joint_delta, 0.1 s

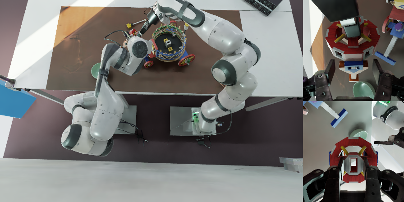R joints 16 9 20 -98 45 111 132, 425 106 311, -29 64 -71, -85 16 50, 35. L joints 9 -60 -52 -143 -14 128 22, 371 152 309, 63 24 -73, -52 -58 -63, 66. Camera -219 11 1142, 25 1 -97, 3 -100 0

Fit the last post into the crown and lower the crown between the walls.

R500501499501499500501465 L475467521508508450498501
